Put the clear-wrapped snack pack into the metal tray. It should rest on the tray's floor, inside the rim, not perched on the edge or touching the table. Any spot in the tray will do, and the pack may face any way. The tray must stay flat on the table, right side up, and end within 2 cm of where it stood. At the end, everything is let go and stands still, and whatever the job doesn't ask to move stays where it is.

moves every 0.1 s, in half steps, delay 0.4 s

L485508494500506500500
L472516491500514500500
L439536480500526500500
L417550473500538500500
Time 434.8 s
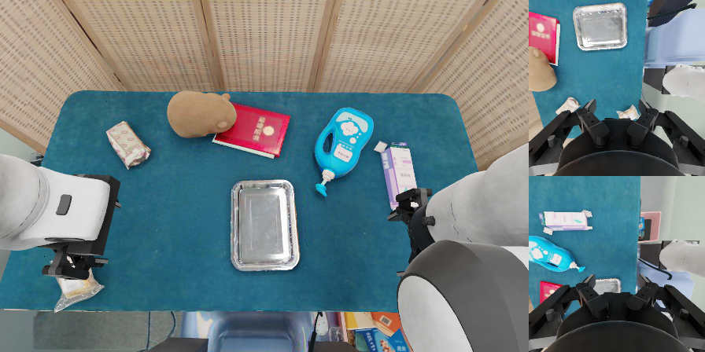C568 R557616265500600498497498400085e555530148 L433613271499600502497502400085e430531151

L400568466500548500500
L398574467500554500500
L401580468499560498500
L401584470499564498500
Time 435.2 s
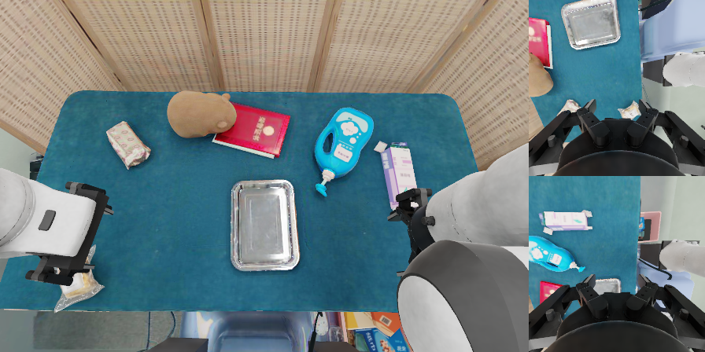C568 R557616265500600498497498400085e555530148 L423619267499600501478501402085e428532149

L404590471500562500500
L406596472500562500500
L416600475500558500500
L419602479500552500500
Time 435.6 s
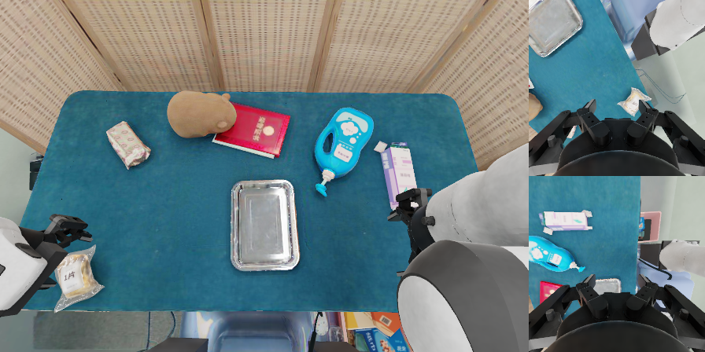C568 R557616265500600498497498400085e555530148 L403635260500600501439501421085e424532150

L440590484500542500500
L456580489500534500500
L476554497500522500500
L483538499500510500500
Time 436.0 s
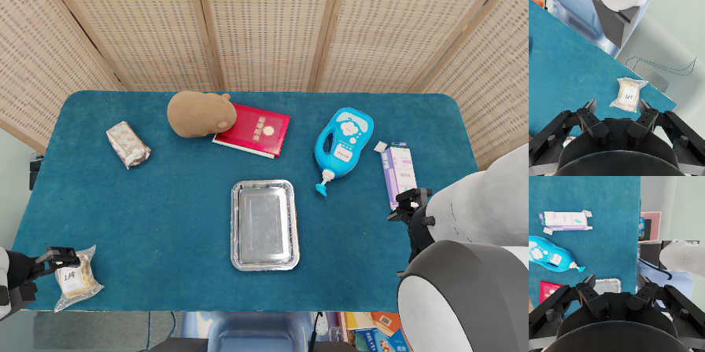C568 R557616265500600498497498400085e555530148 L385655254500600500411500453085e419528161

L494514502
L496504501
hold
hold
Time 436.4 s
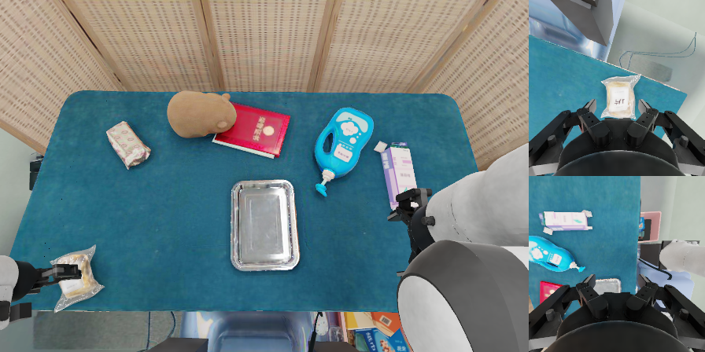C568 R557616265500600498497498400085e555530148 L379668252500600500405500469085e415525176

hold
L492514501
L484530501
L486558503
L493572504
L499562504
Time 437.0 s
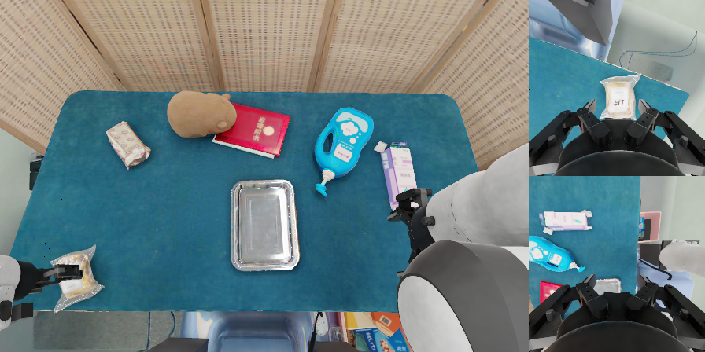C568 R557616265500600498497498400085e555530148 L379669252501600500405501469085e415524183

L496538501499500503500e537512599
L496526499e510512556
L496526499
L496526501
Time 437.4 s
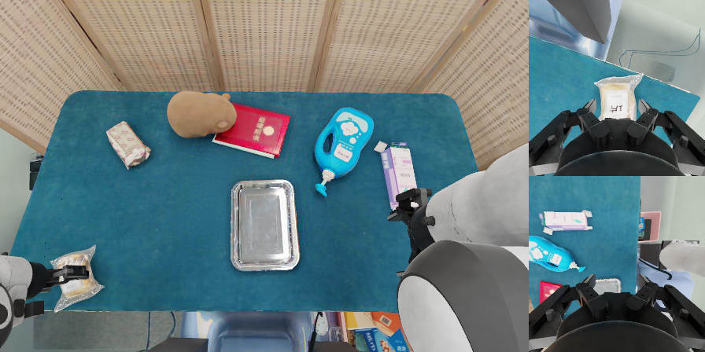C568 R557616265500600498497498400085e555530148 L377680252501600500405501469085e416525199

L498532501
L503534501e461516528
L501516504502502499460
L499496503502500499460
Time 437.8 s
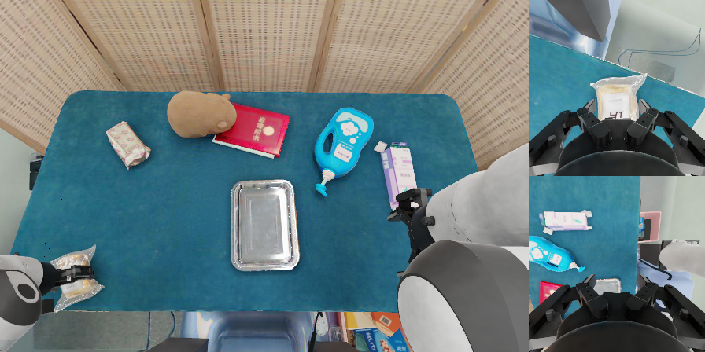C568 R557616265500600498497498400085e555530148 L376684252500600500405500469085e417527211

L501492502500500500460
L504496501500500500460
L501500497500500500460
L499500498500500500460
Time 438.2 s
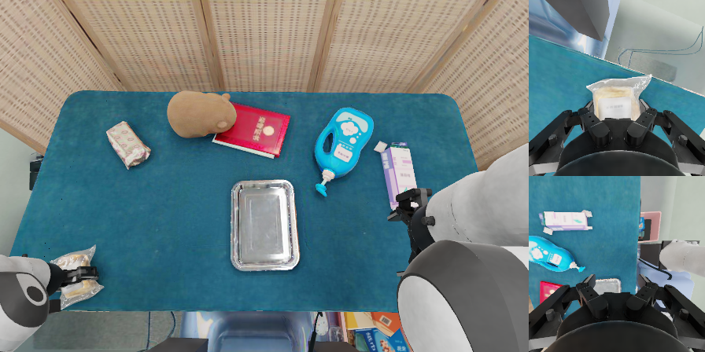C568 R557616265500600498497498400085e555530148 L376688252500600500405500470073e413529213

L502500499500500500460
hold
hold
L502482499
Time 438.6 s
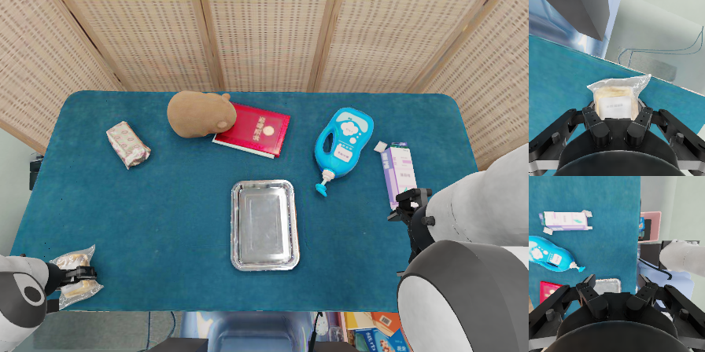C568 R557616265500600498497498400085e555530148 L376688252500600500405500470072e414528212

L502466499
L513428508
L522404514
L560416541
L591446558
L617488573
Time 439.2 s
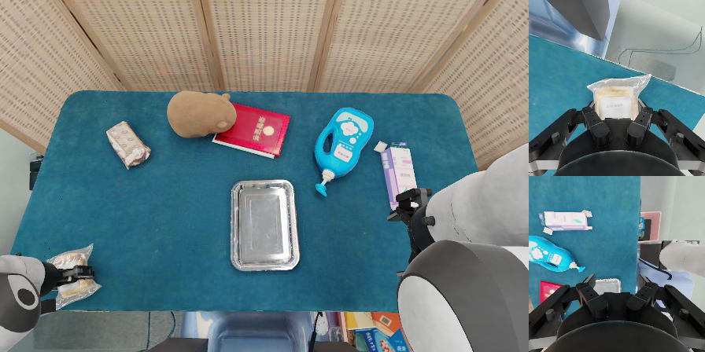C568 R557616265500600498497498400085e555530148 L377681253500600500405500470072e418526205

L617498573
L612500564
L618500562
L623502558
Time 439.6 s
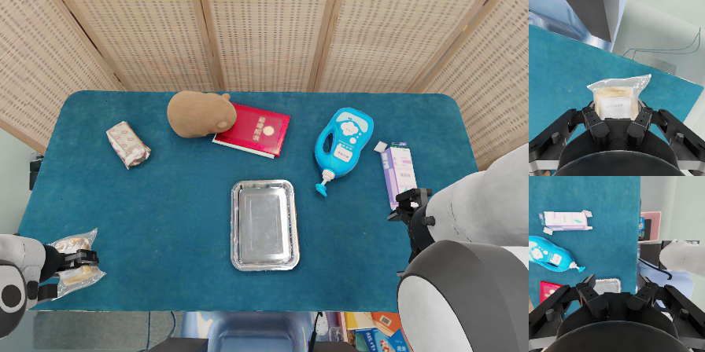C568 R557616265500600498497498400085e555530148 L394668264500600500404500470072e427522192

L621500554
L623502547
L626502542
L630502535
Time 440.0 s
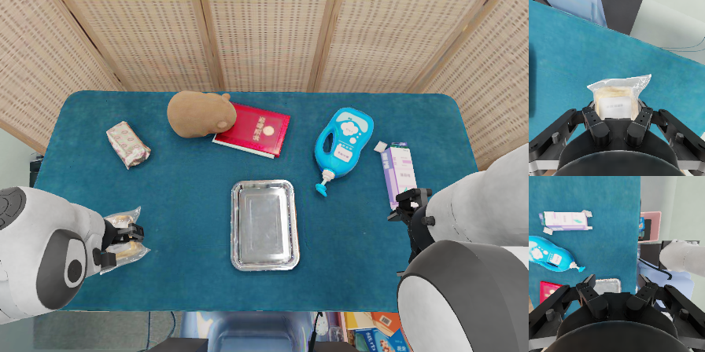C568 R557616265500600498497498400085e555530148 L418668277500600500405500470072e431523197

L628502531
L628500525
L630500522
L632502515
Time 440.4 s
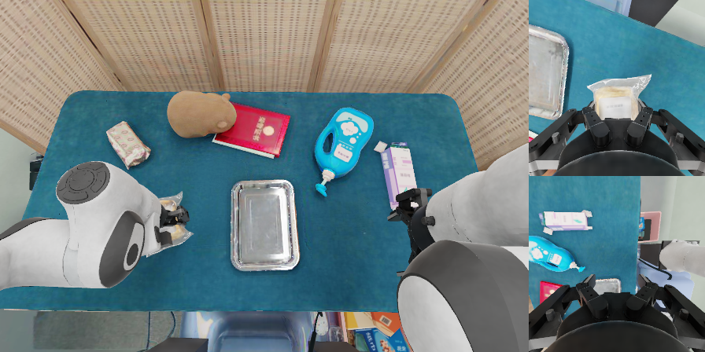C568 R557616265500600498497498400085e555530148 L445668285500600500405501470072e434524204

L632504511
L628516504
L625526502
L589556500
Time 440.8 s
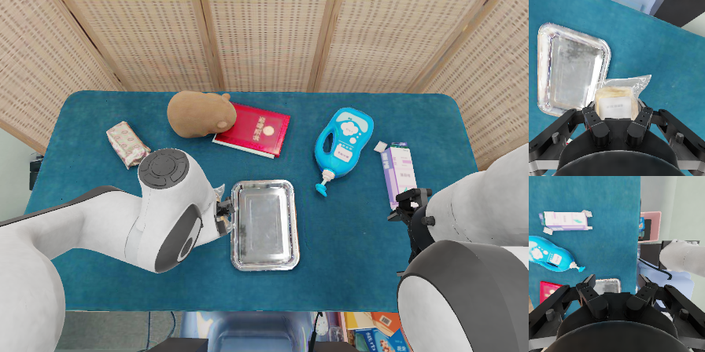C568 R557616265500600498497498400085e555530148 L472668289501600500405501470072e439526211

L554578503
L515574506
L504554507
L504528505
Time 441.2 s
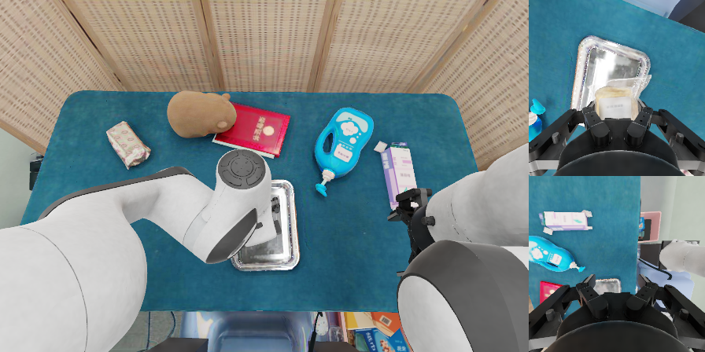C568 R557616265500600498497498400085e555530148 L497673289500600500405500470072e444531222

L503522501
L501516502
L499506504
L499500504
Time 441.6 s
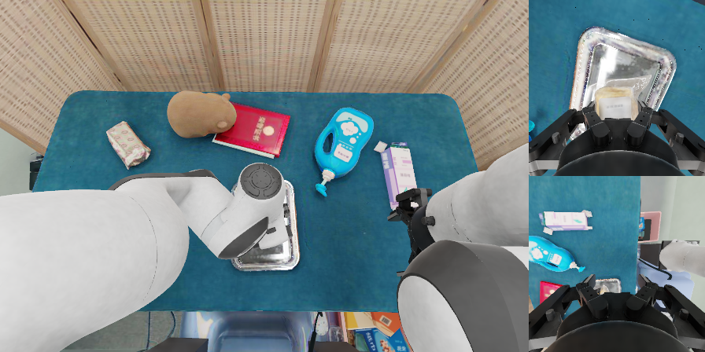C568 R557616265500600498497498400085e555530148 L499685289500600500405500470072e447537232

hold
hold
hold
L500500500500500500514
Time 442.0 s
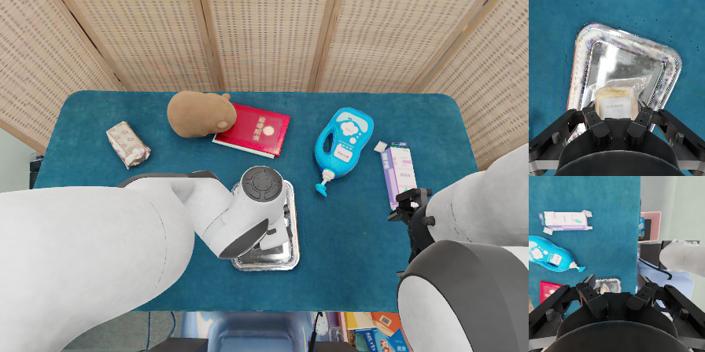C568 R557616265500600498497498400085e555530148 L499687289500600500405500470072e448538233

L500500500500500500513
L500486500500500500513
L500472500500500500508
L500440500
L499418496
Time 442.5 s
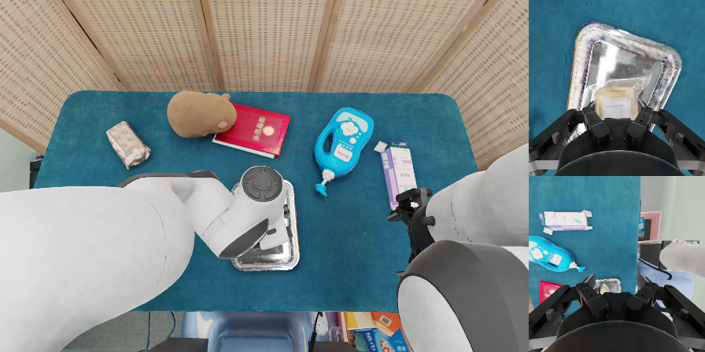C568 R557616265500600498497498400085e555530148 L499687289500600500405500470077e448538232

L498406494
L498410494
L498438494
L499460496
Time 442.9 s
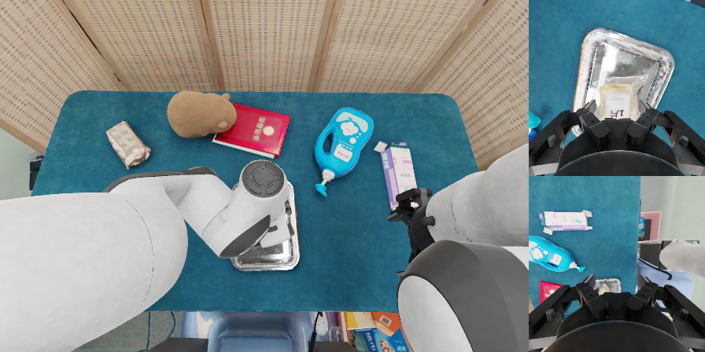C568 R557616265500600498497498400085e555530148 L499677290500600500405500470085e446534226

L499486496
L501496497
hold
hold
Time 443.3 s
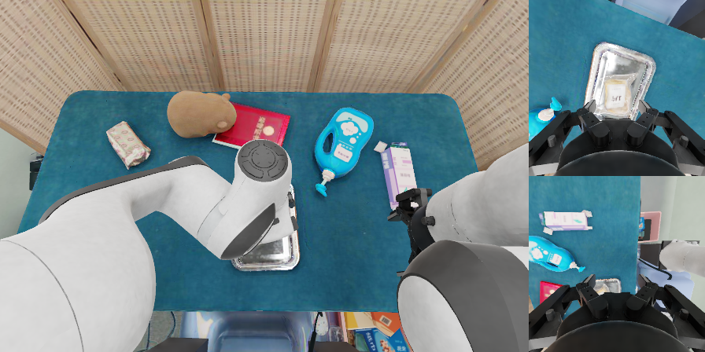C568 R557616265500600498497498400085e555530148 L499663289500600500405500470085e444528215

hold
hold
hold
hold
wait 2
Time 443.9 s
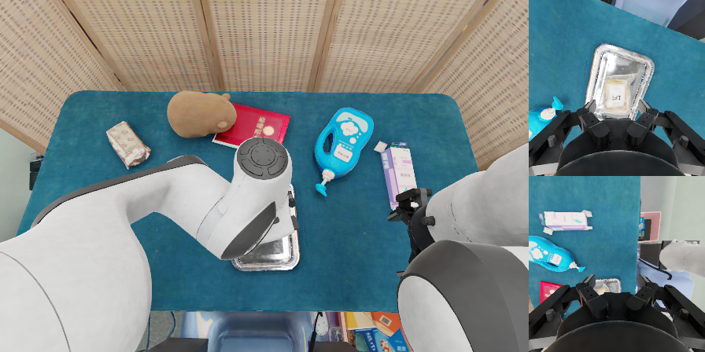C568 R557616265500600498497498400085e555530148 L499662289500600500405500470085e444528214

hold
hold
hold
hold
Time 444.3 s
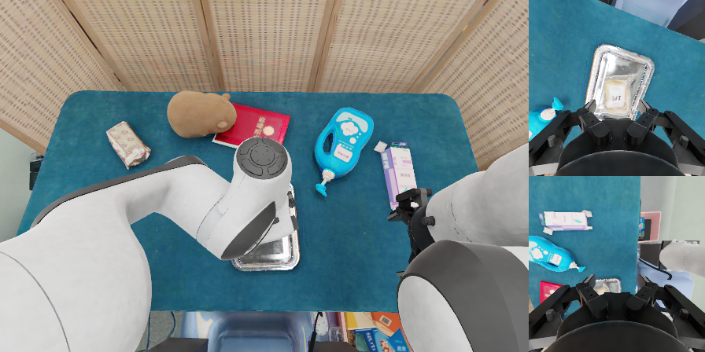C568 R557616265500600498497498400085e555530148 L499662289500600500405500470085e444528214

done
